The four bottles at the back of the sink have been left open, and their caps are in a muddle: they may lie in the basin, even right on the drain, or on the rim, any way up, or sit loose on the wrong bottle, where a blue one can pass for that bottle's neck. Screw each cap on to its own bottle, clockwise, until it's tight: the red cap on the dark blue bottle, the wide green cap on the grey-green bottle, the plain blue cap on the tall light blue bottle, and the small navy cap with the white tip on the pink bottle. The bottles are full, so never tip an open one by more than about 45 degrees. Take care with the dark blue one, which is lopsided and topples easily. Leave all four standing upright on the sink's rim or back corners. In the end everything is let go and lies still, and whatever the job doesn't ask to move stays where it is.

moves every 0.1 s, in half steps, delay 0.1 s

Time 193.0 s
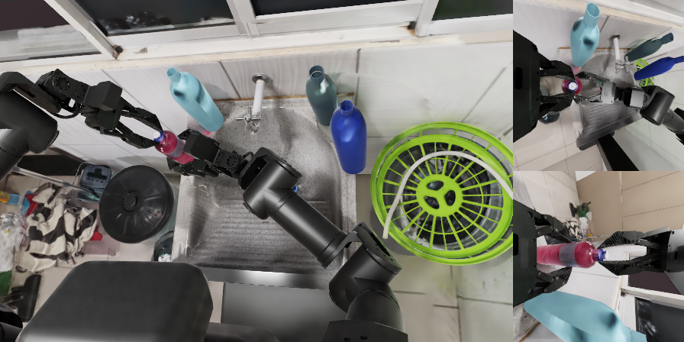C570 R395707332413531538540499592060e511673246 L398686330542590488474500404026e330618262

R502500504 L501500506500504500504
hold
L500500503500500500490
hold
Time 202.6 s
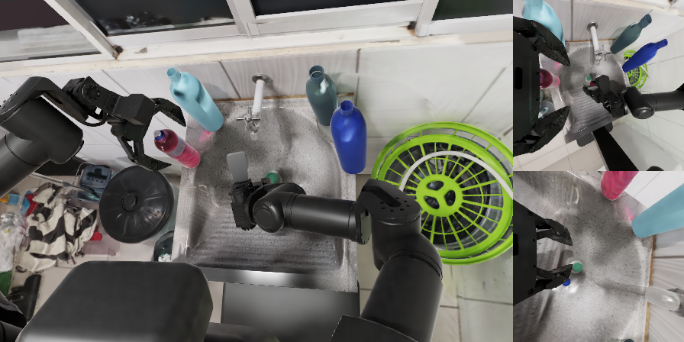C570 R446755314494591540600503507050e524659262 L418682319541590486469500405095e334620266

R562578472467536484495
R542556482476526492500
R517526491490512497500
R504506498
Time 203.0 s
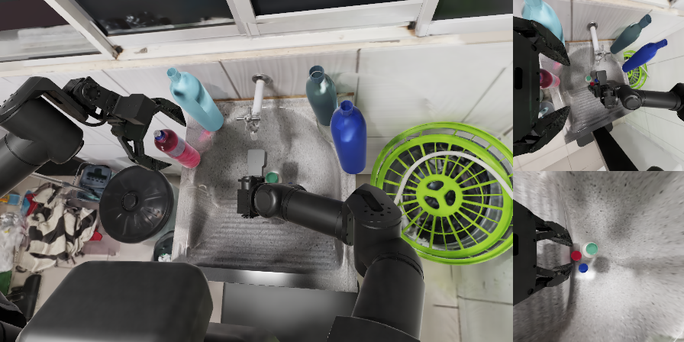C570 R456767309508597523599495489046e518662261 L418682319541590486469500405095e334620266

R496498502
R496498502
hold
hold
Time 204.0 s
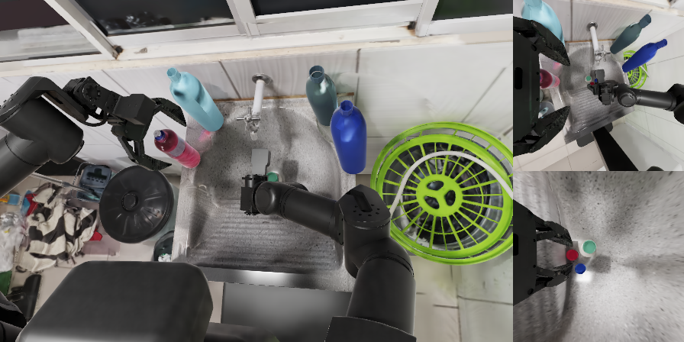C570 R457774312508597523599495487046e514663261 L418682319541590486469500405095e334620267

R502526501
R498512499499500502475
R500506497500500500475
R501502498500500500481
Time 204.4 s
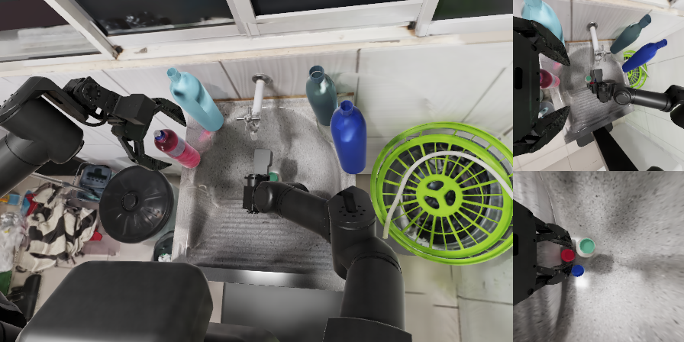C570 R457779313508597522599495486036e509663261 L418682319541590486469500405095e334620267

R502502497500500500490
R502502497500500500490
R502502497500500500490
hold
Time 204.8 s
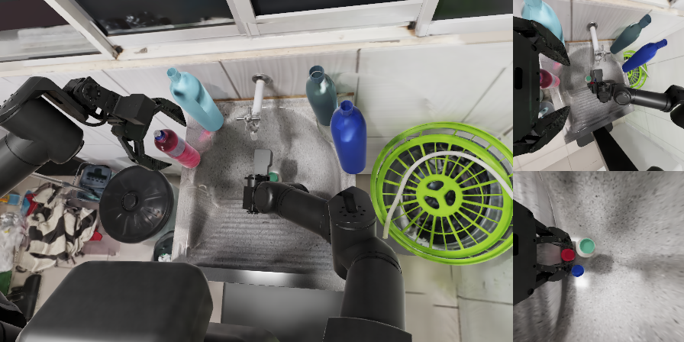C570 R457779313508597523599495486032e510663261 L418682319541590486469500405095e334620266

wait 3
R501484496 L506498489491490488500
R499466494 L514496478481478475500
R501426511513500503490 L520496468467462464490
R506394525528500506490 L529494462457452454490
R521382544551500509490 L537496465453450456485
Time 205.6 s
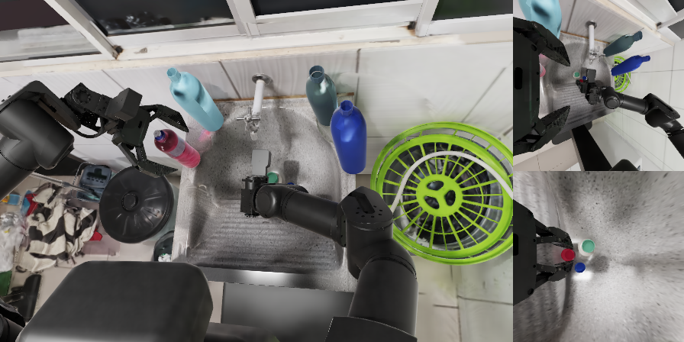C570 R457769313508595529599496486032e518663260 L424679314563575482486488402092e331622261

R533382556567502512490 L542500469452450458489
R535382530569492513490 L558498474449450461486
R533380513567482512490 L566500480445448463490
R534380496562476508490 L583496488443452466486
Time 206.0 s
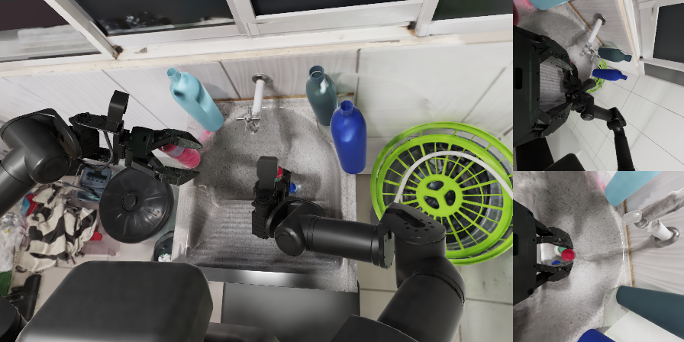C570 R462742323498571571599510492032e537661252 L436677309589545490513454412077e328626254

R534378486561472507490 L591496494438454469489
R532378479558468507490 L591482497435460472486e526564500
R532380475555468505490 L584476497431466474490e528564496
R531378473551472506490 L574466499430470473491
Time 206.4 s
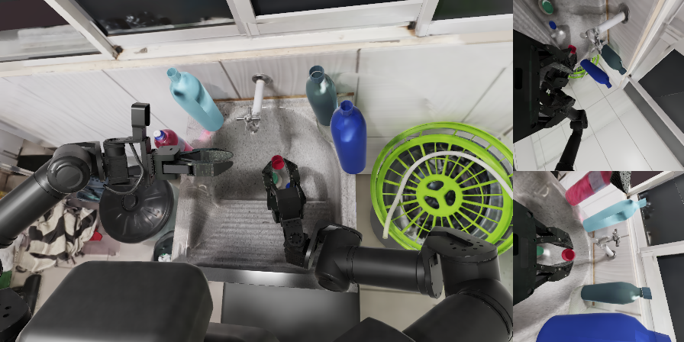C570 R467715321476531592597514520032e553655243 L454673309597524505523417450062e331636252

R528376476545476510490 L566466500430472476495
R527374478543478513490 L547472501448482482500
R526372480542480515490 L532482495464490487500
R525376481537482514490 L516492499482494494500
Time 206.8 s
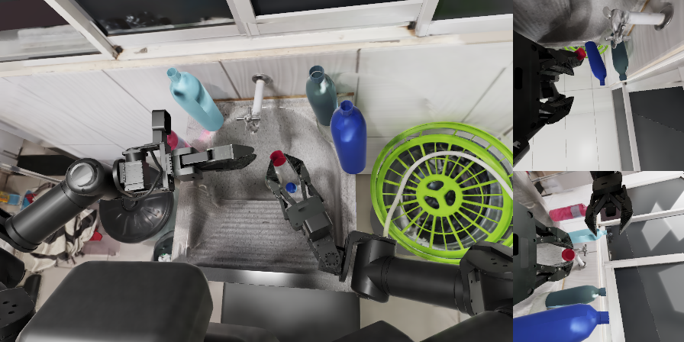C570 R472686314456493589589511545032e563647236 L466666309598512514513401496056e335644252

R522374484535484514490 L505500496
R519400489526488512490
R512426494518492509490
R506460499509496505490
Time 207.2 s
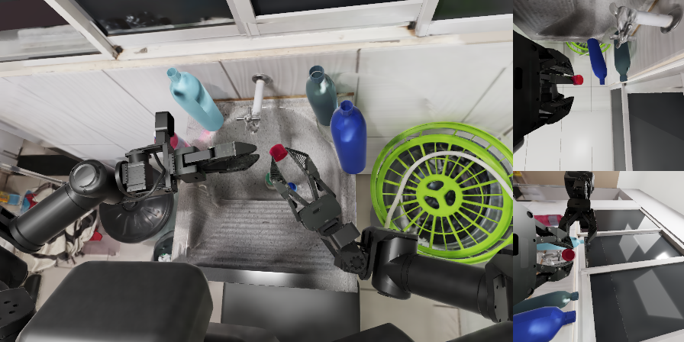C570 R475667310449474582583510555032e567642234 L467665309598511515512401498056e335645252

R502482504
R500492503
R500492503
R499492504
R499494504
R500494503
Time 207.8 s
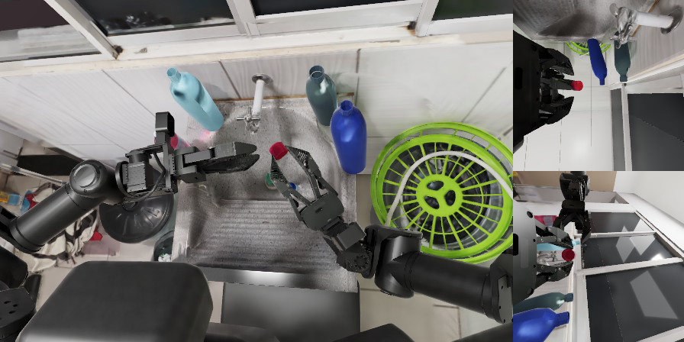C570 R475665310449473581583509555032e568641234 L467665309598511515512401498056e335645252

R499496502
hold
hold
hold
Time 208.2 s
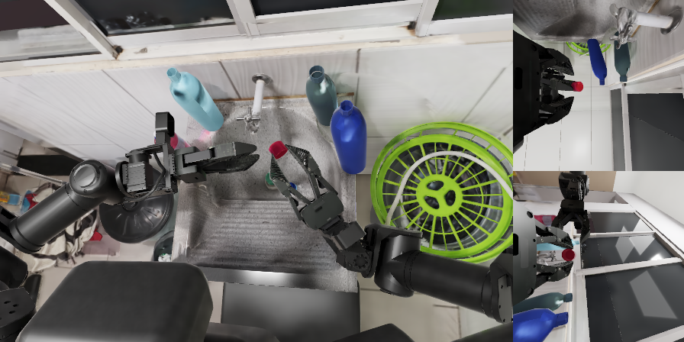C570 R475665311449472581583509556032e568641234 L467665309598511515512401498056e336645252

hold
L513502503
L528502506500498500500
L547500508500496500500
L555500510
L543498503500500497500
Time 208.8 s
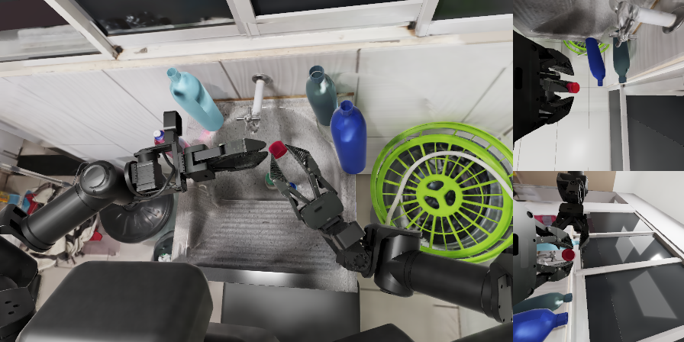C570 R475665311449472581583509556032e568641234 L473667311598512517512401499056e339648254

L526498505
L512498504500498500465
L504496501502500501465
L502496497502500501472
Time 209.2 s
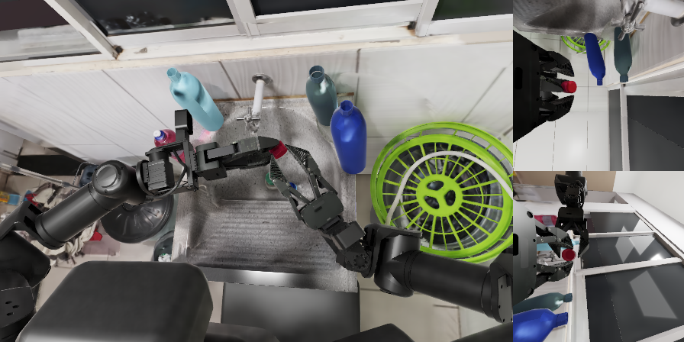C570 R475665311449472581583509555032e568641234 L478666312598511518511401500033e343651255

L501498498502500501488
L501500498500502500490
L501500498500502500490
L501500498502500501490
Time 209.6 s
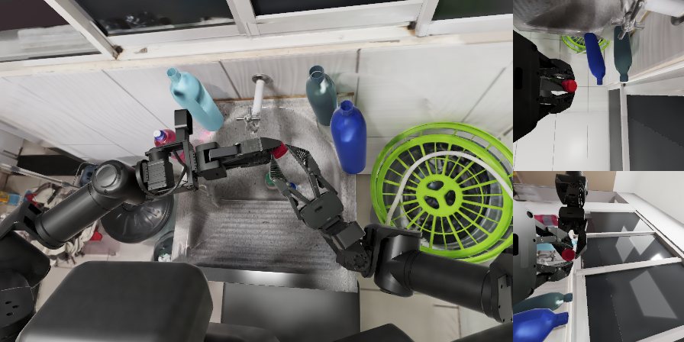C570 R475665311449472581583509555032e568641234 L478666312598511518511401500031e343651255

hold
hold
hold
hold
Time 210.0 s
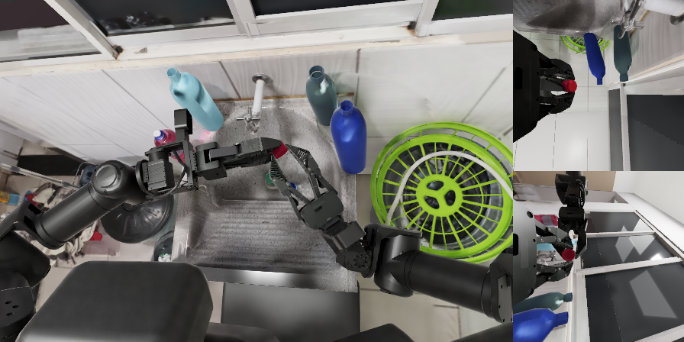C570 R475665311449472581583510555032e568641234 L478666312598511518512401499031e343651255

R500500500503500500522
R501500498503500500522
R501502498500502500518
R503504500497502500507
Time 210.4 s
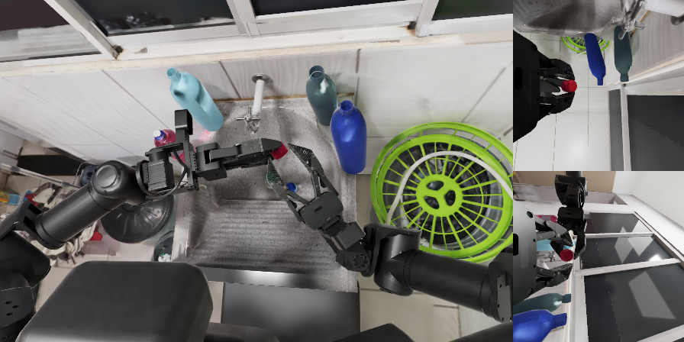C570 R475664311449471581583509556048e568641234 L478667311598512518512401499031e342651255

R510506487 L484496498
R520512475 L468496495
R538534471494504498500 L469494501505500506490
R552552475488508496500 L478490506511502511490
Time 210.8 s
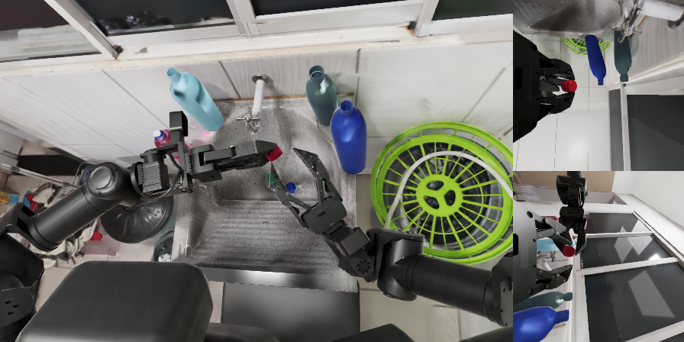C570 R478665308449471581583510555052e569641233 L475667310598513518513401499031e341649255

R569580506479516488500 L536478528531504535490
R583600534471520485500 L589476552550504556490
R590604544476520479526 L617454555556502559490
R591600543484518475526 L611462556555496560490
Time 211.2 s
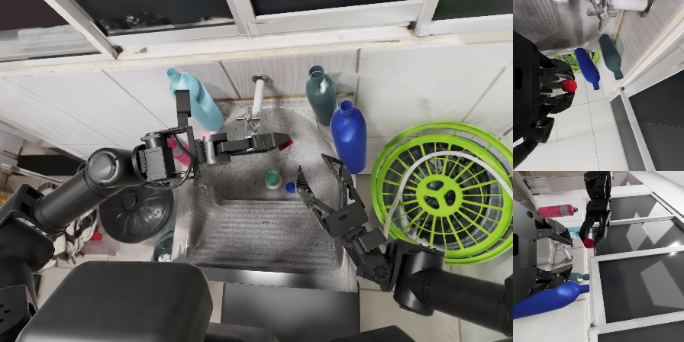C570 R494685312459491591590510542057e571639229 L486666319587543525549417472031e353647268

R594594542487518475537 L602470551555490560490e651482599
R595592541486518476525 L595476551557486560490e661472582
R572568531488514483515 L584484542562488551490
R550546521491510488506 L571492540570488544490
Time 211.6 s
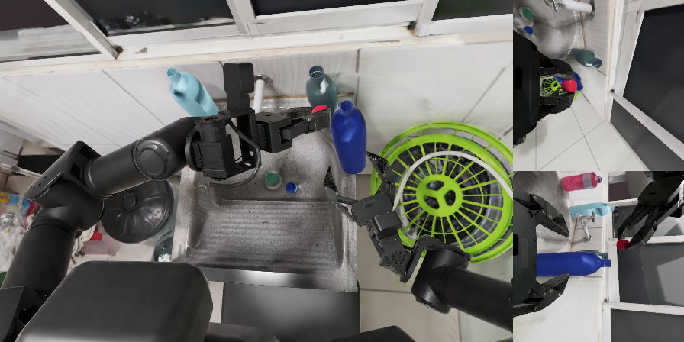C570 R511700319469504595595500531091e571638229 L502663329563558551577456455031e378645284

R523522510496504495500 L552508531565490538490
R506508502 L546516523560492534490
L523522516534496519490
L510524500508502506490
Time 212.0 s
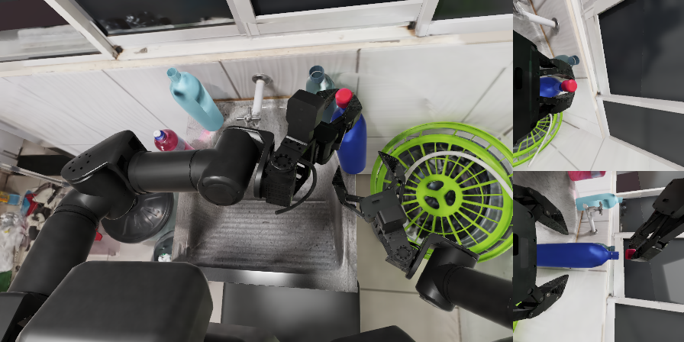C570 R515704321471508596596497529095e571639229 L512664336545543578587498451031e396641288

L496510505
L498506503
L498502503
hold
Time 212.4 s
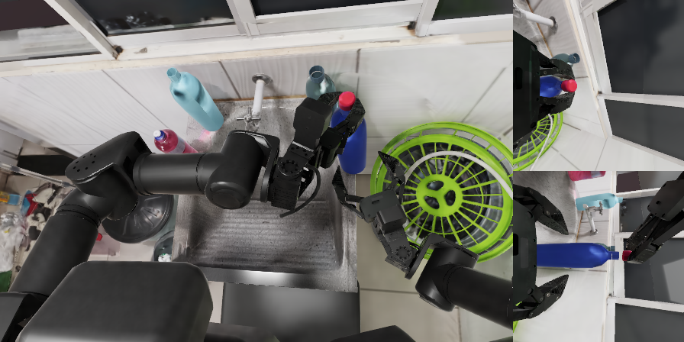C570 R515705321472508596596497529095e570639230 L512666336545542579587501450031e398641288

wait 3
R495502516 L500502503
R493504532 L500504503
R484502556 L500506503497498500490
R482500572 L500506500
R482496559
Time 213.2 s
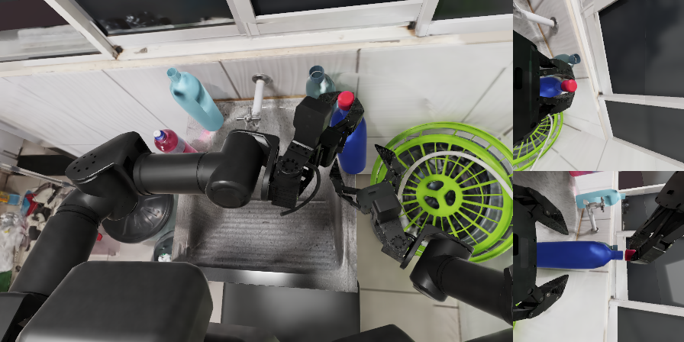C570 R513707328472509595596497529095e569641232 L512667337544543579587501451031e398641288

R488494541
R494498521500502500467
R499496512500502500467
R499496504500500500471
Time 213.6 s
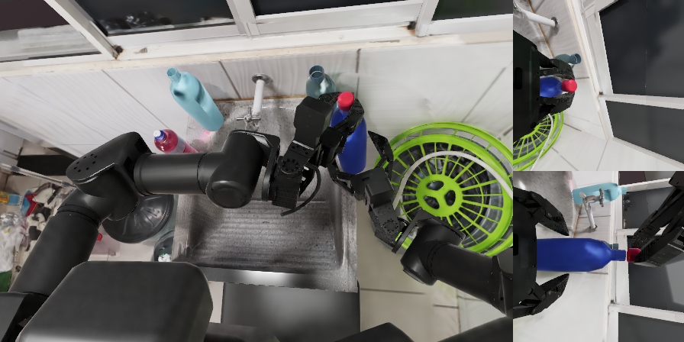C570 R512707335472509596596497528084e567642236 L512667337544543579587501451031e398641287

R499496504500500500485
R500496503500500500486
R500496503502500501486
R500496503502500501486
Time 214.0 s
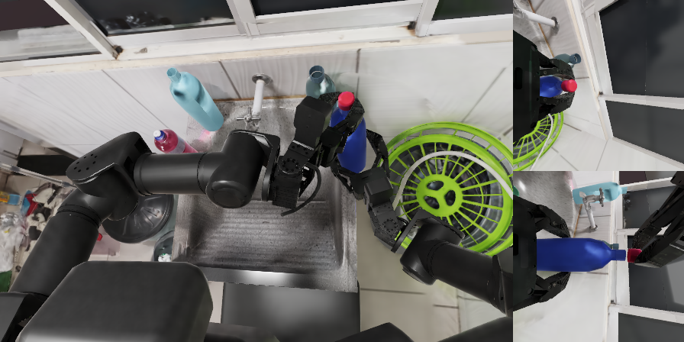C570 R511707335472509596596497528076e567642236 L512667337544543579587500451031e398641287

R500496503
R500496503
R500496503
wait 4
L500504503496500502490
L499508504494500505490
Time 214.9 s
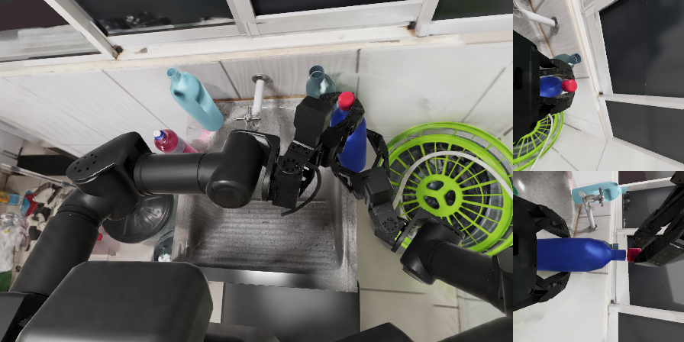C570 R512707335472509596596497528076e567642236 L512667336544544578587500451031e398641288

L499508507
L500512503
L500516500
L498522499
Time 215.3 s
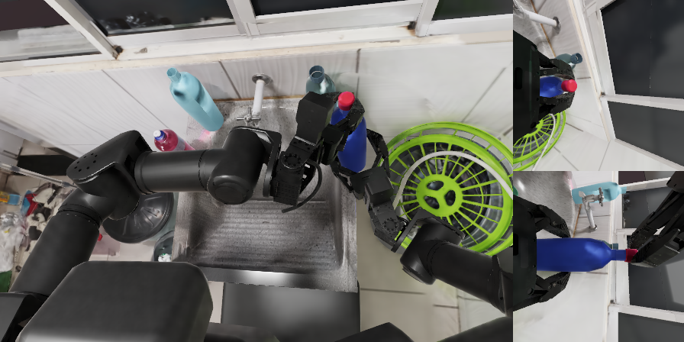C570 R511707335472509596596497528076e567642236 L512669337543546577587500451031e399641288

L498528499
L497532498
L498526496500516500490
L496524495499532502490
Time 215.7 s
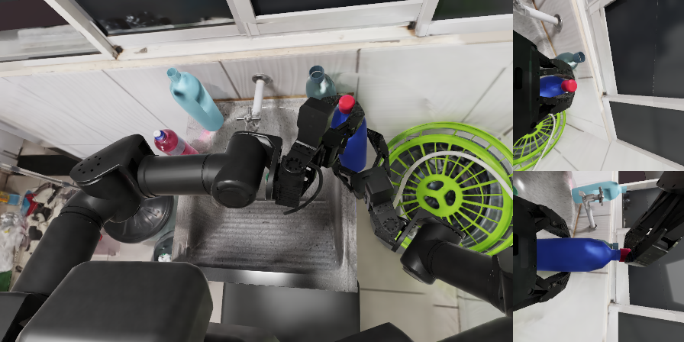C570 R512707335473509596596497528076e567642236 L513672337545545577586500449031e397642287

R496498499 L495516494499548504490
R496498499 L495516494501558506490
R496498499 L494514495501560506490
R496498499 L494512495501560506490
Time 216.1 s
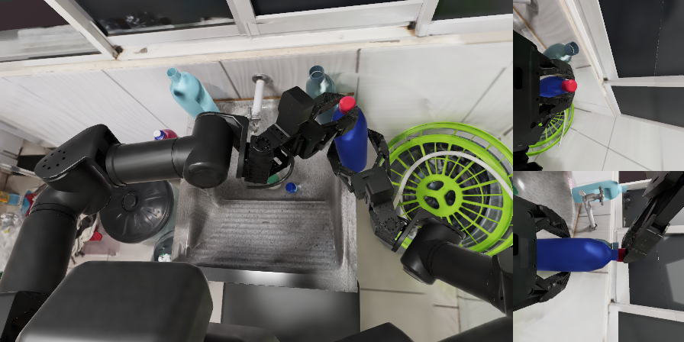C570 R512707335473509596596497528076e567642236 L514673336570545556563499422031e385636290

L492510497502560504490
L491510498500560503490
L493510502500558503490
L492508504502558504490e528486509
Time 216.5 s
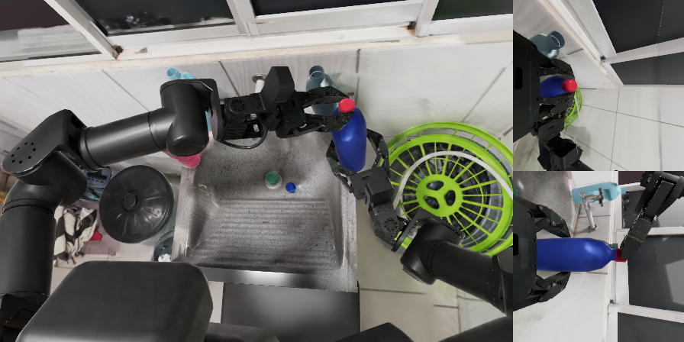C570 R511706335472508596596497528076e567642236 L514674334587545519522500402031e380627292

L495508504502558504490e551494509
L496508505499556502490
R504500501 L497508508500546503490
R504500501 L497508510502536504490
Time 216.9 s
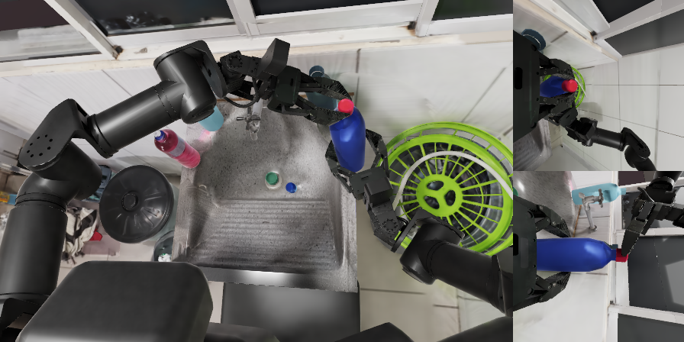C570 R511706335472508596596497529076e567642236 L513674333587545481478500402031e389625294

R504500501 L497508510503518502490
L497508510
L495508506
L494510505
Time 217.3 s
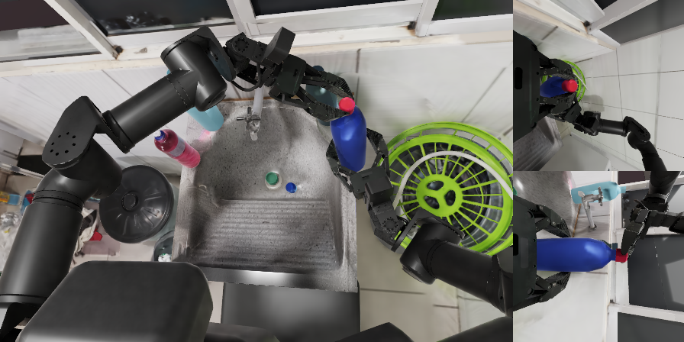C570 R511706335472508596596497528076e567642236 L514674333584546470466501406031e399625294

L494508505
L494508505
L494508505
L494508505
L496506505
L496506505
L498506503
L498504503
L497504500
L497504500
L499504502
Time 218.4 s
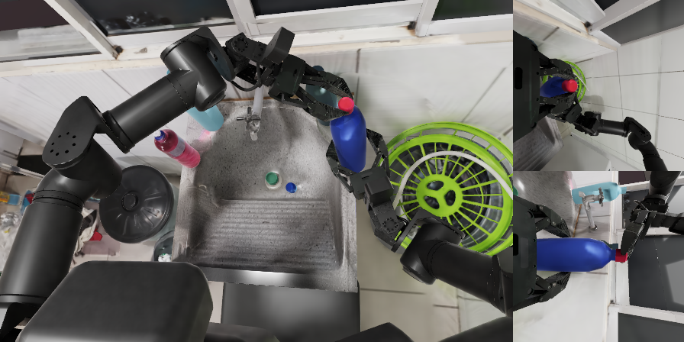C570 R511706335472509596596497528076e567642236 L513674333584546471466501406031e399625294

L499504502
L499504502
L497504500
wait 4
L503504500499500502520
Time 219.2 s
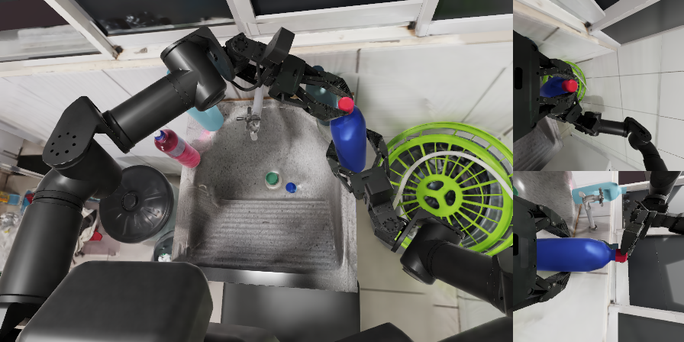C570 R511707335472509596596497528076e567642236 L513674334584546471467501406031e399625294

L507504498499500502520
L513500493498500499516
R498506499 L520492488498502496508
R498506499 L516490492498480496500
